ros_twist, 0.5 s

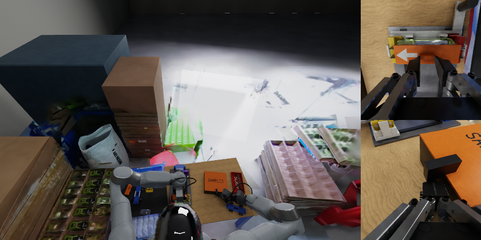R 428 -277 94, 36 76 -53, 90 -43 1, 0. L 393 4 153, 1 -2 -100, -3 100 -2, 26. Camera -68 -8 1436, 71 1 -71, 1 -100 0

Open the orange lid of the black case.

right_twist: {linear: {x: -0.001, y: -0.001, z: 0.077}, angular: {x: 0.00, y: 0.00, z: 0.00}}
right_gripper: {position: 0.000}
left_twist: {linear: {x: -0.001, y: -0.001, z: -0.013}, angular: {x: -0.01, y: -0.01, z: 0.00}}
left_gripper: {position: 0.015}
